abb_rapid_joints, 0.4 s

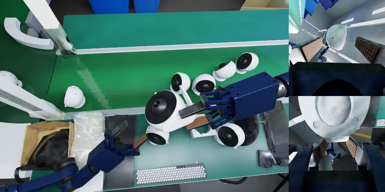R joints 8 33 -77 -6 -69 -148, 451 -110 439, -22 90 -38, -36 -43 -83, 44. L joints 40 65 -79 103 70 58, 448 15 346, 49 -72 49, 39 68 62, 74. Camera 367 1 780, 40 -2 -92, -3 -100 1
T_ROB_R: MoveAbsJ [7.6,33.4,-76.8,-5.8,-69.2,-147.8], vmax, fine, tool0;
T_ROB_R: g_MoveTo 44.0;
T_ROB_L: MoveAbsJ [40.1,64.9,-78.5,103.3,69.9,58.4], vmax, fine, tool0;
T_ROB_L: g_MoveTo 74.0;

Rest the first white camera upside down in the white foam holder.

T_ROB_R: g_MoveTo 0.0;
T_ROB_L: MoveAbsJ [40.3,65.4,-82.7,94.5,67.8,43.0], vmax, fine, tool0;
T_ROB_L: g_MoveTo 75.4;
